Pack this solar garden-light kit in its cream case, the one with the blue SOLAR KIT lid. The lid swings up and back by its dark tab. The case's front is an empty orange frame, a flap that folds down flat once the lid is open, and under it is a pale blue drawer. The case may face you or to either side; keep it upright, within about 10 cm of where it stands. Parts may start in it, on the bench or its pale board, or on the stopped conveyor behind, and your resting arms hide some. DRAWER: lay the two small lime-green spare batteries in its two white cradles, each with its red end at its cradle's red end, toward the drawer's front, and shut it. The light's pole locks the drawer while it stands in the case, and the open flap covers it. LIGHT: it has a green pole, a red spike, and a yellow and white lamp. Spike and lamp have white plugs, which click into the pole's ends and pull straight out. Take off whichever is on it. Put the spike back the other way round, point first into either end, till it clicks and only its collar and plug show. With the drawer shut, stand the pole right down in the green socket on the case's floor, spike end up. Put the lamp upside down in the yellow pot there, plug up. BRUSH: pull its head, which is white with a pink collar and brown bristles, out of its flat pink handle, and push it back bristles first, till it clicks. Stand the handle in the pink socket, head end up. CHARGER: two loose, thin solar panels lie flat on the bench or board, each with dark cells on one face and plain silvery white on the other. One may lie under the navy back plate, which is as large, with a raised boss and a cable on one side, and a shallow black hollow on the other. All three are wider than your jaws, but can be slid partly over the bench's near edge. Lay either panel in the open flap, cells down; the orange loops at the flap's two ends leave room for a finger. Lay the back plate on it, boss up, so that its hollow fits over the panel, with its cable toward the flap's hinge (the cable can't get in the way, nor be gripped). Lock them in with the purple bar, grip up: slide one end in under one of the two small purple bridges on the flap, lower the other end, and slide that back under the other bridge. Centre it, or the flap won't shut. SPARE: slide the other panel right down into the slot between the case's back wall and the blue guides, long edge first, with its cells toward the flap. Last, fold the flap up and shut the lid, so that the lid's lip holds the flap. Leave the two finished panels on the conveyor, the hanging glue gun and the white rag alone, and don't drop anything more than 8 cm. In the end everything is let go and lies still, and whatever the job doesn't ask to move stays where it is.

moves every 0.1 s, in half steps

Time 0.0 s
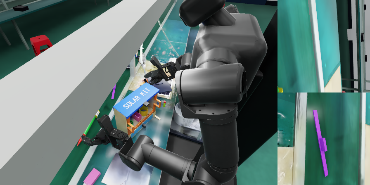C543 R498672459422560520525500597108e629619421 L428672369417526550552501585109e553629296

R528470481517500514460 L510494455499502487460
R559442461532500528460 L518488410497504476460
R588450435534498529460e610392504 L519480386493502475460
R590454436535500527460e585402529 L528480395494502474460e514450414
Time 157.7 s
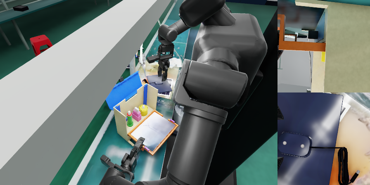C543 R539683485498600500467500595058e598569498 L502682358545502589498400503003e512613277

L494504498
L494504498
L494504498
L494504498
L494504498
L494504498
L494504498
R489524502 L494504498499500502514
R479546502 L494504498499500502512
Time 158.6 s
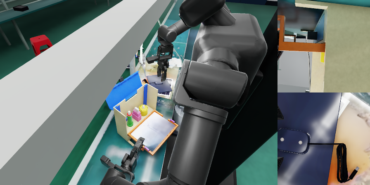C543 R537686486498600501468499595058e597570498 L502682358544503590498400504008e512613277

R486538495 L496504499499500502509
R495530494 L493502483
R497530498 L488502469
R499530492 L487504466
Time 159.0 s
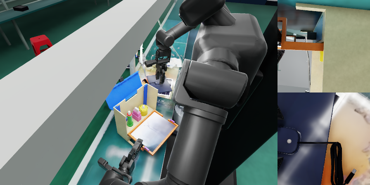C543 R535692486498600500468499595058e594575497 L499682354544503590499400504013e511612276

R502518494 L494504481
R501506496 L496502485
L494500484
L496502482
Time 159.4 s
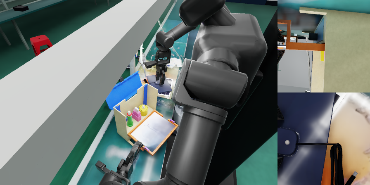C543 R535694486498600500468499595058e593576497 L498682351544503590499400504013e510611276

L496502485
L496502485
L496502485
L496504485
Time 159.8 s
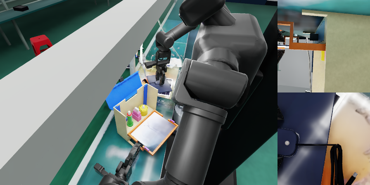C543 R535694486498600500467500595058e593576497 L496682349544503590499400504013e510611276

L499504492
hold
hold
hold
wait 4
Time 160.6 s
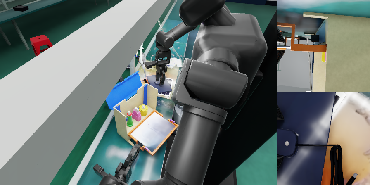C543 R535694485498600500467500595058e593576497 L496682348544503590499400504013e509611276

R500500500500500500471
R500500500500500500471
R500500500500500500479
R500500500500500500485
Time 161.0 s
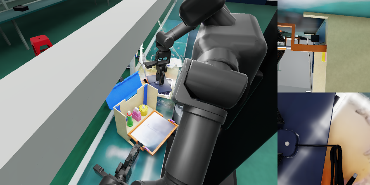C543 R535694485498600500467500595045e593575497 L496682348544503590499400504013e509611276

R500500500500500500485
R500500500500500500485
R506476495497502500490
R513450489494504498490
R524434466483518496490
R530434438472530495490
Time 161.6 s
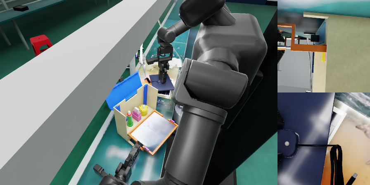C543 R540685478501599488477511597045e597570497 L496682348544503590499400504013e509611276

R537438428471532492490
R537440428474530491490
R532444420481522489490
R529448418488518486490
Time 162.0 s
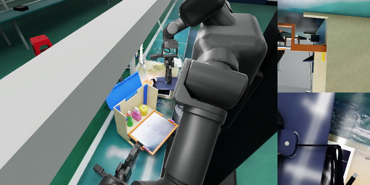C543 R548673460505595471498529596045e602565497 L496682348544503590499400504013e509611276

R523450409493512485490
R520454409500506483490
R519458401501502481490
R519460398500502483490
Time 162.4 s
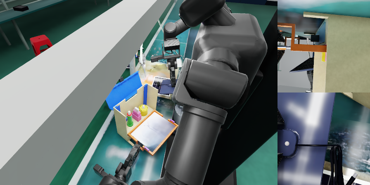C543 R553664441516594470508529595045e598568498 L496682348544503590499400504013e509611276

R512466396499506484490
R507470397500510486490
R499478398500514490490
R492484397497518493490
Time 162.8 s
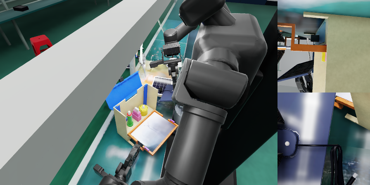C543 R553659423521593469519527594045e592575497 L496682348544503590499400504013e509611276

R485494396498524496490
R480500397498528499490
R471508399499534502490
R465514397498536503490
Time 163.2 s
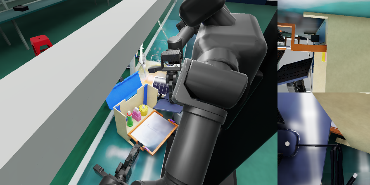C543 R545660401511593465543527586045e582589493 L496682348544503590499400504013e509611276

R464516396498536503490
R462518395499538504490
R461516403507532505490
R460514411512524501490
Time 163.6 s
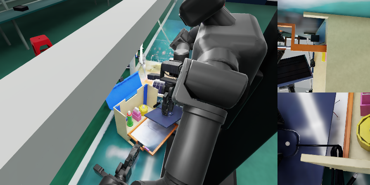C543 R535665383498595469563525573045e568606478 L496682348544503590499400504013e509611276

R448512424523514499490
R439512437533506499490
R426510452539500503490e256402378
R419510469545496505490e305388367
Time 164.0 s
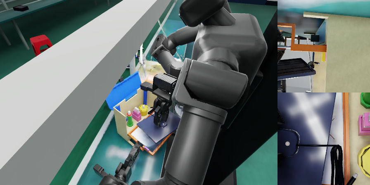C543 R526668372501599487569508572045e536605457 L496682348544503590499400504013e509611276

R439524486530496506490
R462540495514498505490
R491534506
R500510500e492490497
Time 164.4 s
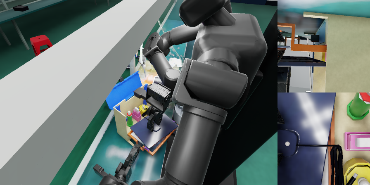C543 R518674370499600502568499573045e524599446 L496682348544503590499400504013e509611276

Re491488499
R497496500
hold
hold
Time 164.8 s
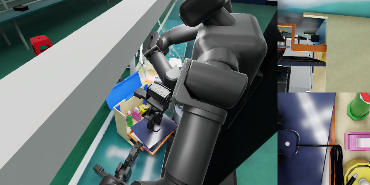C543 R518674370499600502568499574045e523597445 L496682348544503590499400504013e509611276

hold
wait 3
R500502500499490502490
R497502500499482502490
R495504504500480500490
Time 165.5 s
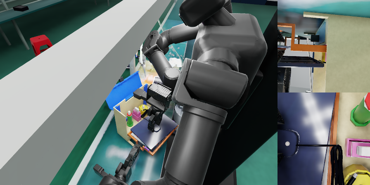C543 R518674370498600501561500580045e523596446 L496682348544503590499400504013e509611276

R494504505500480500490e483466507
R492508504500488500490e482468502
R492508504
R499508502
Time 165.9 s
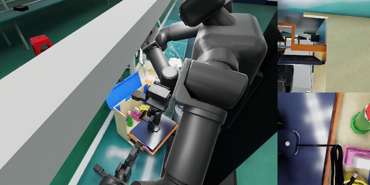C543 R517675370499600501555500584045e521592447 L496682348544503590499400504013e509611276

R499506502
R500504500
hold
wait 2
R500504500
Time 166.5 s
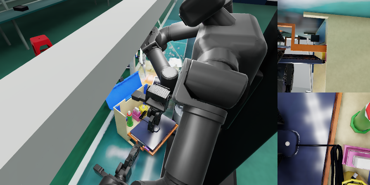C543 R517675370499600501554500584045e521592447 L496682348544503590499400504013e509611276

R502506501499502502490
R502512501
R503516500
R500510500e495496494
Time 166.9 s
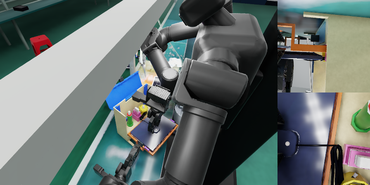C543 R517678370498600500555501583045e522593447 L496682348544503590499400504013e509611276

R499510502e495494494
R496510502
R499510502
R502504501
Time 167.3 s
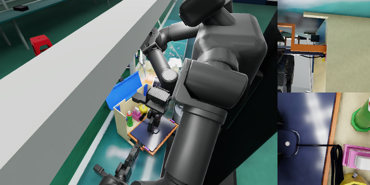C543 R517679370498600500555501583045e521592447 L496682348544503590499400504013e509611276

R502502501
R499502504
R500500507
R501502506
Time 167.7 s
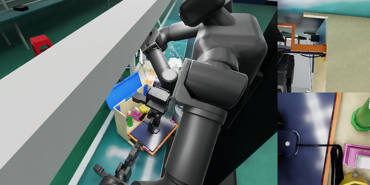C543 R517680371498600500555501583045e521593447 L496682348544503590499400504013e509611276

R500504503503500500490
R500504503503500500514
R499502502
hold
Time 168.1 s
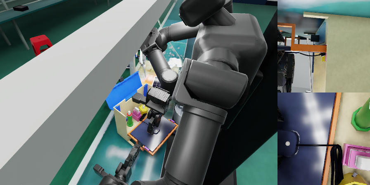C543 R517680371498600501555501583055e521593447 L496682348544503590499400504013e509611276

R499500504503500500495
R500500503503500500492
R499500502500500500493
hold
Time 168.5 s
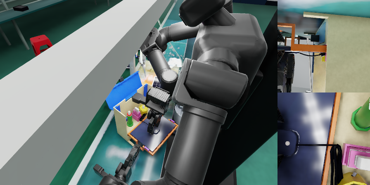C543 R517680371498600502555500583049e521592446 L496682348544503590499400504013e509611276

hold
hold
hold
R500500500500500500509
R501500498500500500509
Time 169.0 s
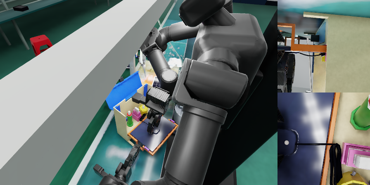C543 R517680371498600502555500583050e521592447 L496682348544503590499400504013e509611276

R500500500500500500507
hold
hold
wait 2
R502470501
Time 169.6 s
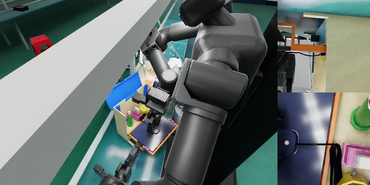C543 R517679371498600502555499583057e521592447 L496682348544503590499400504013e509611276

R504440501498502499500
R529452511488518496500
R554478524480532493500
R581496535478536487500
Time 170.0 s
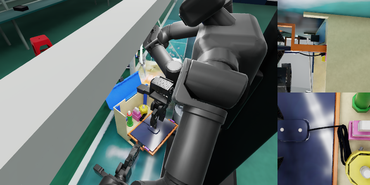C543 R524671374501600492567505574057e526593456 L496682348544503590499400504013e509611276

R586500534476536485500
R580498542479524485500e581520589
R575494550482510484500e590498598
R555484561485490487475
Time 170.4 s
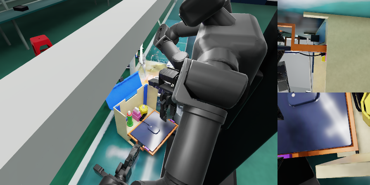C543 R540670383510597477576508565054e542595474 L496682348544503590499400504013e509611276

R545478568488478489475
R523468578489466495481
R520466583489458495493
R501470589494468498500e586434559
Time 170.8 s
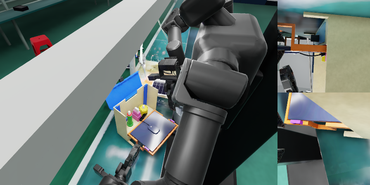C543 R548665395522593472558510581033e557582490 L496682348544503590499400504013e509611276

R491476592496480499500e588450543
R478484593496506502500
R461490597501530506500
R448494598509540511500
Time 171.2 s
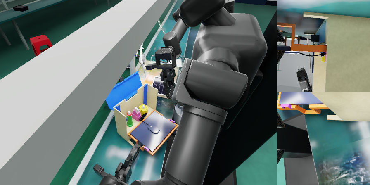C543 R543661416519593470561513578033e578572498 L496682348544503590499400504013e509611276

R437496595516542516500
R427494588524538522500
R423494585530532526500
R423492578535530527500
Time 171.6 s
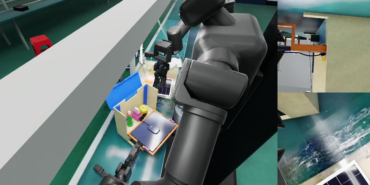C543 R527660435496599486578512561033e586568499 L496682348544503590499400504013e509611276

R424494576536530525500
R427496571534528524500
R429498572533528523500
R463502538518516513500
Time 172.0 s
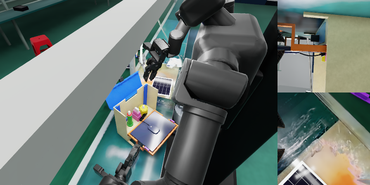C543 R512658450477597512587514548033e580571498 L496682348544503590499400504013e509611276

R495506507e497514498
R507504500
hold
hold
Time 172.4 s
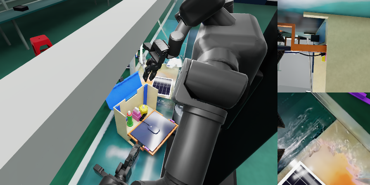C543 R512659450477596513587514547033e580573498 L496682348544503590499400504013e509611276

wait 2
Re518524496
Re534548490
R503504500e542558486
R503504500e544562480
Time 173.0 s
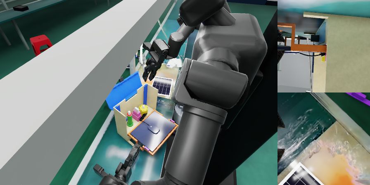C543 R511658449476596513587515547033e585580496 L496682348544503590499400504013e509611276

R507504505e545564475
R510504510e551568470
R510504514e555578461
R507502515e563590449
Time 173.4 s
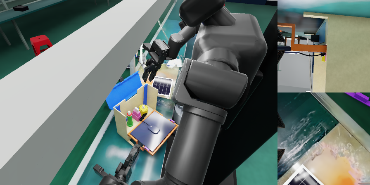C543 R511658448476596511587516547033e588587494 L496682348544503590499400504013e509611276

R509502519e567596444
R511504523505502496500e564586447
R514504529505504496500e561574452
R516504533505506496500e556564459
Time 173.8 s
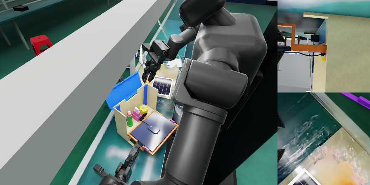C543 R510658446475596510586517549033e590591492 L496682348544503590499400504013e509611276

R518506537508506496500
R519506538508508496500
R516504533508506496500e542540471
R512502528507504497500e540540472
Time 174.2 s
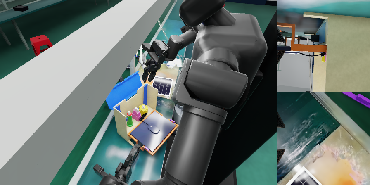C543 R510658446476596511586516548033e592594490 L496682348544503590499400504013e509611276

R515504528505504496500
R517506534507506497500
R516504536508506496500
R514504522505504496500
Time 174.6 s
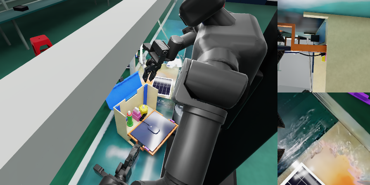C543 R511659449477597513587514547033e595596488 L496682348544503590499400504013e509611276

R505500513
R503500510
R501500506
R501500506
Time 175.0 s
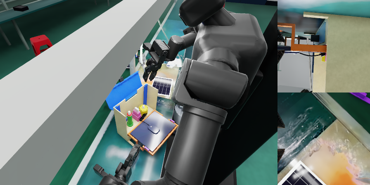C543 R512659450478596514587514547033e596597488 L496682348544503590499400504013e509611276

hold
hold
hold
hold
R486482500504490512500
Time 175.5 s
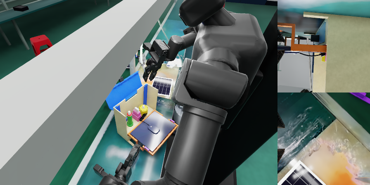C543 R511658450476596514587515548033e596596488 L496682348544503590499400504013e509611276

R471464499506482526500
R467458498506480529500
R467462498508482527500
R455470505508486523500
